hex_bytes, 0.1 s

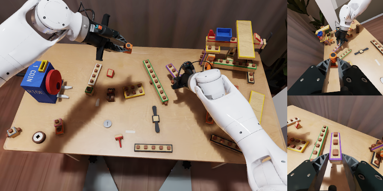R 156 736 485, -28 73 62, 89 -5 45, 30. L -64 515 469, 74 65 18, -16 43 -89, 14. Camera 829, 0 88 47, 100 0 0

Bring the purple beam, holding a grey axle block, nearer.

8197537D787B7BF75AFFF8047D77D78117FF801FFF
